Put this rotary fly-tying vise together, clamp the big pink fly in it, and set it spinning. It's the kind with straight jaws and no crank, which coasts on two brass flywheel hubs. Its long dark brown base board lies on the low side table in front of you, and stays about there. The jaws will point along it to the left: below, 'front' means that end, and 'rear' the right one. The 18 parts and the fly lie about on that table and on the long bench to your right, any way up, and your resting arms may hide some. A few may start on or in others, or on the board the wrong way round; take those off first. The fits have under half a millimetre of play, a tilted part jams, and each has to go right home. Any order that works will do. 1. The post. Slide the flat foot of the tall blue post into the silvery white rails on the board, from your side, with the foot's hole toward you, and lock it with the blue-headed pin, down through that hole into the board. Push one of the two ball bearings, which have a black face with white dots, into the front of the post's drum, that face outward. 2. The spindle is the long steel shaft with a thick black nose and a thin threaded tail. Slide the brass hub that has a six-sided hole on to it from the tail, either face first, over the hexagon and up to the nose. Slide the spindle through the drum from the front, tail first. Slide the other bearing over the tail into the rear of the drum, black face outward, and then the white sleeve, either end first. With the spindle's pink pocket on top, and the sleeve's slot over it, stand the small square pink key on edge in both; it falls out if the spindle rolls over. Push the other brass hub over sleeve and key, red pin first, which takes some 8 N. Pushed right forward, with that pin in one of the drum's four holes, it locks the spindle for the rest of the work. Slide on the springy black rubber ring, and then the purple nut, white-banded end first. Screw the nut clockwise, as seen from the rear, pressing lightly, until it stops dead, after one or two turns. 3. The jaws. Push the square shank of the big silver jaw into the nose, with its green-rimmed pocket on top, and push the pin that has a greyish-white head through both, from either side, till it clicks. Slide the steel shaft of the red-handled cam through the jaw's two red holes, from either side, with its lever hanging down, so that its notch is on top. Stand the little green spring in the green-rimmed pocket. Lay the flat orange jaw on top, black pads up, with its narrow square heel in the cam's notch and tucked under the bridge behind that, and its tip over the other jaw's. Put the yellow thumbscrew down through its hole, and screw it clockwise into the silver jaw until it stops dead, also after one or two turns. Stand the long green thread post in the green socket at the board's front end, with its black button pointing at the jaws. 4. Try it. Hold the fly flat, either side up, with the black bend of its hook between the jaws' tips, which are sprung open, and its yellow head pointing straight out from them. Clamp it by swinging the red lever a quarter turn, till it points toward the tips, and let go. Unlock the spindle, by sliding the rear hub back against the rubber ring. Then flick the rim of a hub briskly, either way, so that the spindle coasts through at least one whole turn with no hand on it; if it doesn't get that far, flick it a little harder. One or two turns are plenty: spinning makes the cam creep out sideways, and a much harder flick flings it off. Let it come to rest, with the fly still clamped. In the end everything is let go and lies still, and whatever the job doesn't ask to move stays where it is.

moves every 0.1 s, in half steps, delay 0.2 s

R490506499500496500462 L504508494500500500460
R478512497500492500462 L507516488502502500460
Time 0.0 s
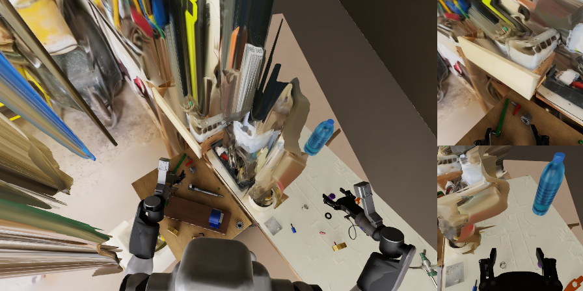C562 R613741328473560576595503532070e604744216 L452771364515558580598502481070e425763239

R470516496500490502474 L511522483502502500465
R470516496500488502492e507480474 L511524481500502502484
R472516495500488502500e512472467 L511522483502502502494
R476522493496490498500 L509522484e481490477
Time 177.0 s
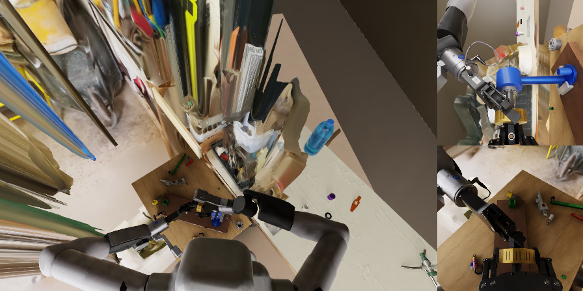C562 R480777324433571519527500596063e600729285 L478775326584501554500600499024e380713266

hold
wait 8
R508492498
R516484495
R522478495
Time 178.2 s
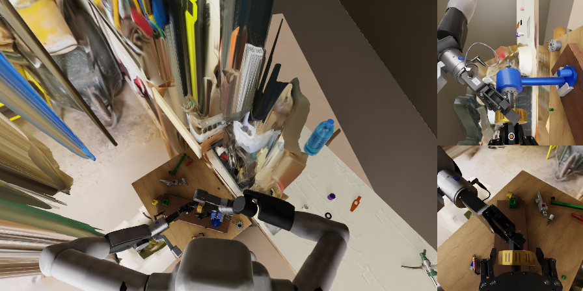C562 R480777324433571519527500596070e601728285 L478775326584501554500600499024e380713266

R522476495
R518478495
R518478495
R518478495
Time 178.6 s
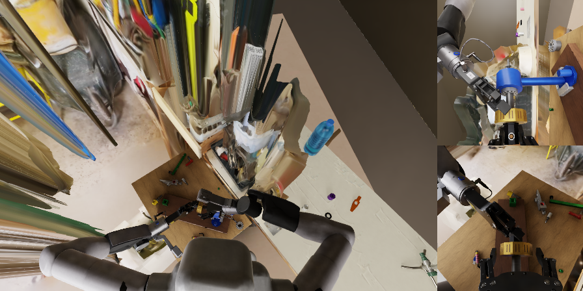C562 R483773323433572519527500596070e604726283 L478775326584501554500600499024e380713266

R520476497
R520476497
R520474497500500498500
R520476495
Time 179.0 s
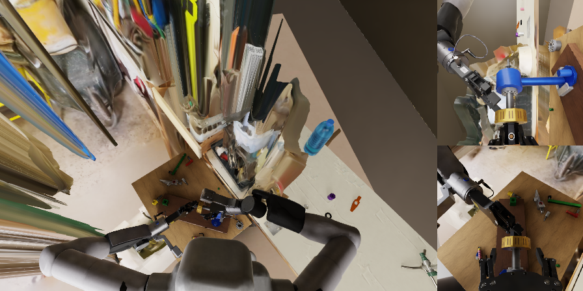C562 R487769321433571519527500596070e607724281 L478775326584501554500600499024e380713266

R518474497
R518474497500500498500
R516472497
R516472497500500498500
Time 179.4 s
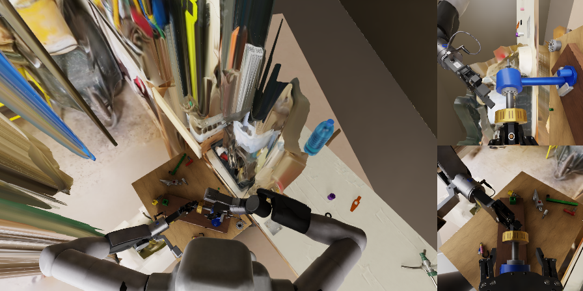C562 R491764320433572518527500596070e610721280 L478775326584501554500600499024e380713266

R516474495e512468501
R516472497502500496500e514464501
R518474499
R514478497
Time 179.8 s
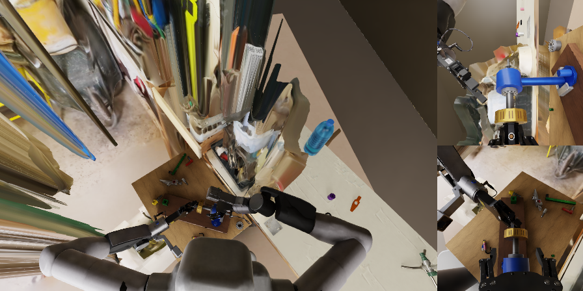C562 R493759319434573517527501596070e612717279 L478775326584501554500600499024e380713266

R516480495500500498476 L502500500
R520480495498500496476 L504500498
R522478495500500496485e516466491 L506500498
R522478495e517462489 L508500498
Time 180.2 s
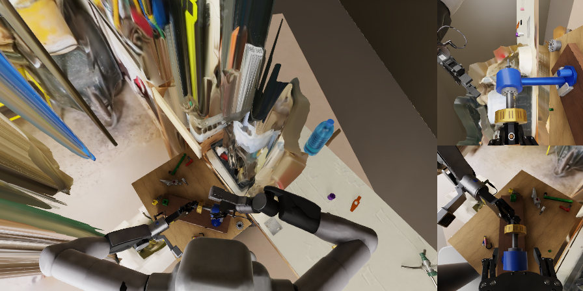C562 R497755318436575517526501596055e614713278 L478775326584501554500600499024e380713266

R526480497502502496500 L508500498
R524480495 L510500497
R522478495500500496500 L512500497
R518482497 L510500497
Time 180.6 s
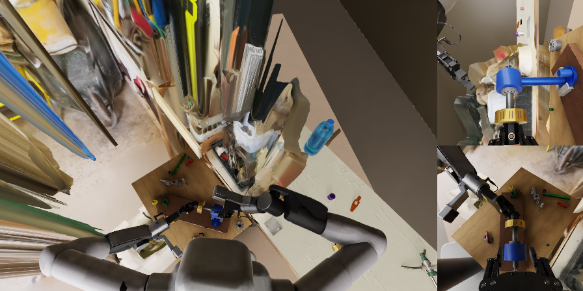C562 R501751317438576517527501596047e617708276 L479775326584501554500600499024e380713266

R518494497e513472485 L510500497
R524506493500500496500e517472479 L510500496
R532510490500502494500 L512500495
R530508492500502496500 L512500495
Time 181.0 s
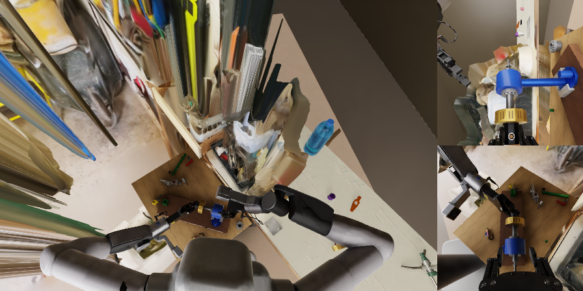C562 R505749316439577516527501596047e619704274 L479775326584501554500600499024e380713266

R528510491498500496500 L512500495
R528510491 L512500497
R528510491500500496500 L512500497
R520506493 L510500497
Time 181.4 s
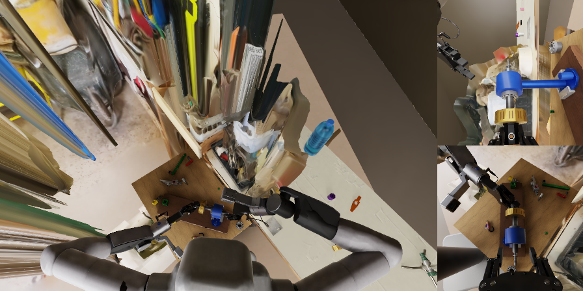C562 R510751314441579516527501596047e621702269 L480775326584501554500600499024e381714266

R514512495498500496500 L510500497
R516520495e505488488 L510500496
R518526493e507488484 L512500495
R520524495500502496500 L512500495
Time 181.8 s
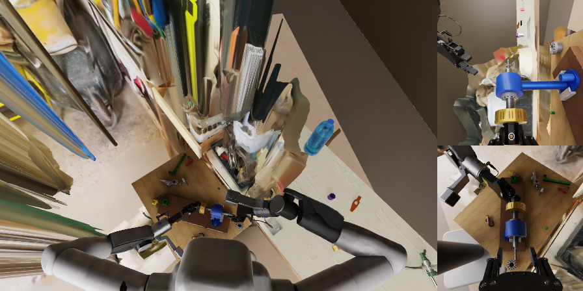C562 R514753313443581515527501596047e623701266 L481775326584501554500600499024e381714267

R518524493 L512500497
R518526493 L510500497
R517528489498500498500 L510500497
R513522489 L510500497
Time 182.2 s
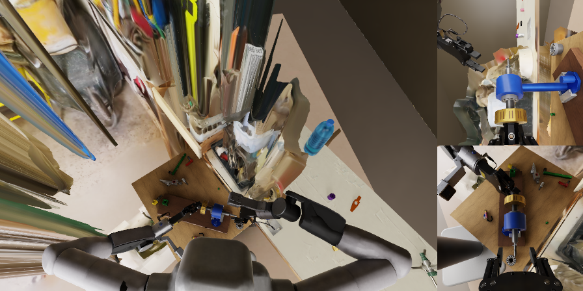C562 R518758312444582516527500596047e624700263 L482775325584501554500600499024e381714267

R510522492 L512502495
R512526493498500498500 L512500495
R514530491 L512500495
R512530493498502498500 L510500497
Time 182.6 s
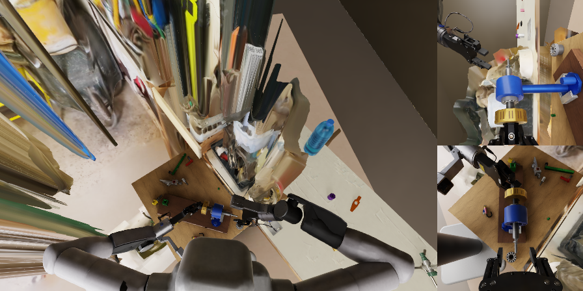C562 R520762311445582516527500596047e625700260 L483775325584501554500600499024e381715267

R514530491 L510500497
R514530493498500498500 L510500497
R514530493 L512500495
R510524494 L510502496
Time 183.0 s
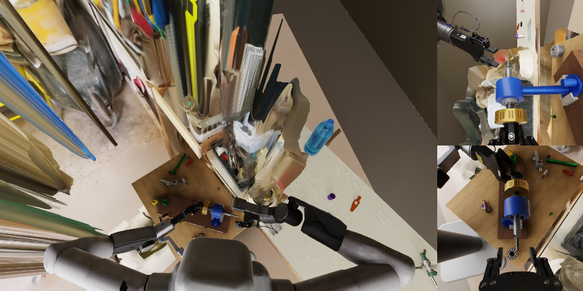C562 R523768310446583515527500596047e626701258 L484775325584501554500600499024e381715267

R510524494498500498500 L510502496
R510528494 L510500497
R510530494498502498500 L512500497
R512532493 L512500495
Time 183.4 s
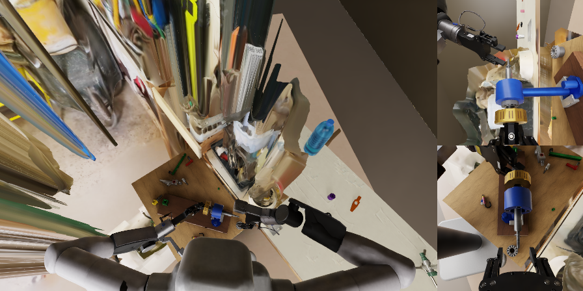C562 R524773310447584515527500596047e626701257 L485775325584501554500600499024e382715268

R512530493498500498500 L512500495
R514530493 L510502496
R512530493 L512502495
R510526494498502498500 L510500497
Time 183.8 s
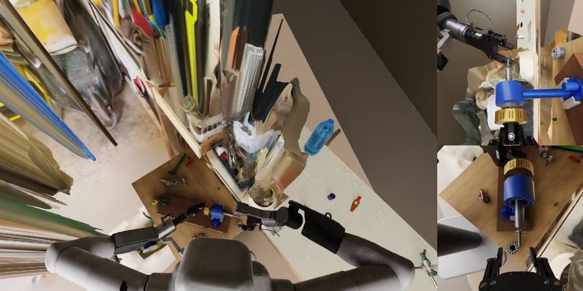C562 R527778309448584515527500596047e626702256 L486775324584501554500600499024e382716268

R510526494 L508500498
R510528494 L506500498
R510532494498500498500 L506500498
R512530493 L506500498
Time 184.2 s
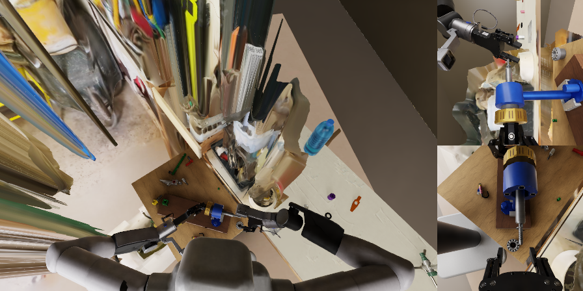C562 R528783309449585515528500596047e626703256 L487775324584501554500600499024e382716268

R510526494 L504500498
R508524494498500498500
R508524496
R506520496
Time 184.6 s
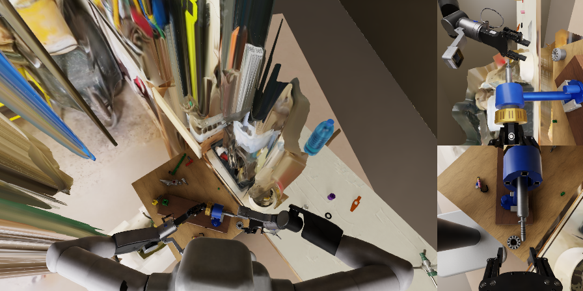C562 R530788308450585514527500596047e626703256 L487775324584501554500600499024e382716268

R506518494
R504514496
R502514498
R500514498
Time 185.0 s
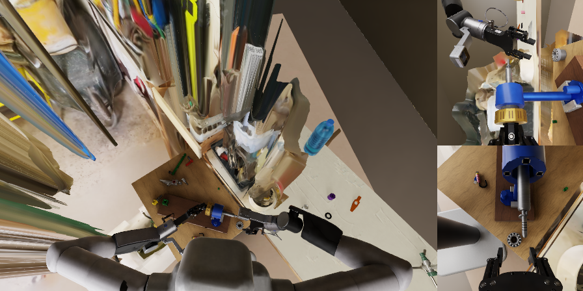C562 R532792307450586514527501596047e626704256 L487775324584501554500600499024e382716268

R498514496
R498514496
R496512498
R496510498498500498500
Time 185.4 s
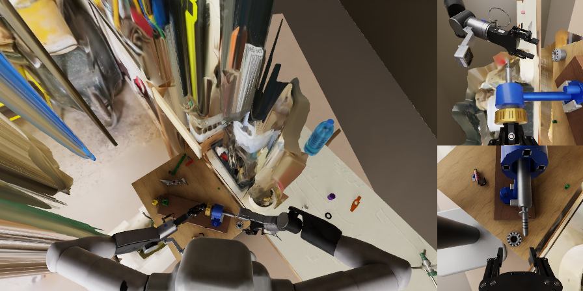C562 R532794307450586514528501596047e626705256 L487775324584501554500600499024e382716268

R498510498
R498510498e498514498
R498512498e498514498
R496512496
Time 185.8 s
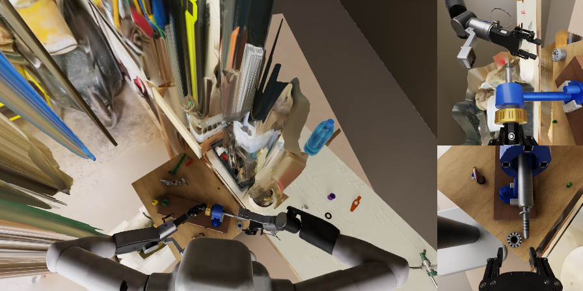C562 R531796308451586513528501596047e625706258 L487775324584501554500600499024e382716268

R496510496
R498510498
R498510498
R498510498
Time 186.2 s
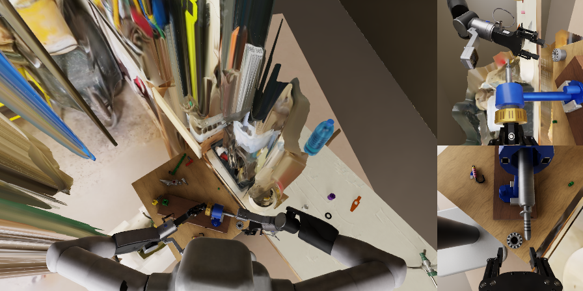C562 R531798308451586513528501596047e625708258 L487775324584501554500600499024e382716268

R498508496
R498504496
hold
hold
